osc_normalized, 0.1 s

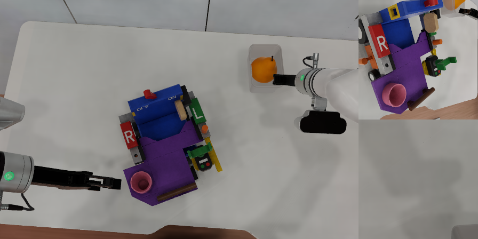R 523 -237 114, 43 11 -89, -3 99 11, 2. L 229 157 301, -2 -71 -71, -2 -71 71, 59. Camera 160 18 920, 30 1 -95, 2 -100 0

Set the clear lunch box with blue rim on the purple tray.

[-0.056, 0.043, 0.112, -0.006, 0.009, 0.028, 1.00, 0.000, 0.000, 0.000, 0.000, 0.000, 0.000, -1.00]
